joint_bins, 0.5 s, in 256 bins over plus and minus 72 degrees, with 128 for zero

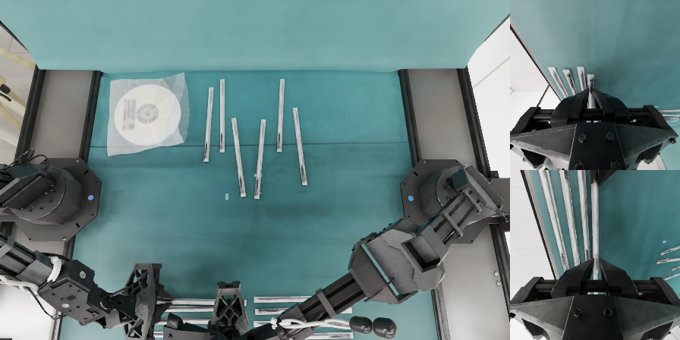R joints 32 56 -45 -20 84 33, -235 45 32, 32 11 -94, 95 1 32, 8. L joints -47 10 39 26 29 112, -230 187 23, -2 -31 -95, 100 -1 -2, 7. Camera -156 -16 796, 29 1 -96, 1 -100 -1

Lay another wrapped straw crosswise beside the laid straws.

128 128 128 128 128 128 23 128 128 128 128 128 128 15
